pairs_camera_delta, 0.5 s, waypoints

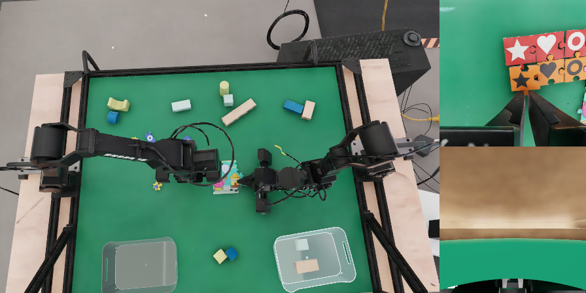R 65 108 971, -90 7 44, -7 95 -29, 0. L -77 93 972, 16 29 94, 99 -4 -16, 3. Camera 971, -1 -29 -96

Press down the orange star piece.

R: position x=+4 y=+1 z=+5 rotation rx=+0.4 ry=+1.3 rz=-0.5 | L: position x=-1 y=+1 z=+2 rotation rx=-0.4 ry=-8.3 rz=+2.6 grip=-3
